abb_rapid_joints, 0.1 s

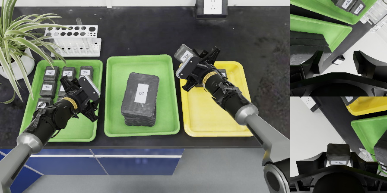R joints 18 99 -65 -41 -5 -6, 481 -134 225, 85 32 -42, -52 55 -65, 53. L joints -12 81 -47 -19 13 63, 375 201 185, 73 -23 -65, 63 59 50, 60. Camera -25 6 896, 48 1 -88, 2 -100 -1
T_ROB_R: MoveAbsJ [18.1,99.3,-64.9,-40.5,-4.6,-6.1], vmax, fine, tool0;
T_ROB_R: g_MoveTo 52.7;
T_ROB_L: MoveAbsJ [-12.2,81.0,-46.9,-19.1,13.0,63.2], vmax, fine, tool0;
T_ROB_L: g_MoveTo 59.9;

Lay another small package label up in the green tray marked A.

T_ROB_R: MoveAbsJ [21.0,99.6,-64.3,-46.5,-10.7,-8.1], vmax, fine, tool0;
T_ROB_R: g_MoveTo 11.6;
T_ROB_L: MoveAbsJ [-15.2,82.9,-46.0,-8.7,2.8,61.3], vmax, fine, tool0;
T_ROB_L: g_MoveTo 85.6;
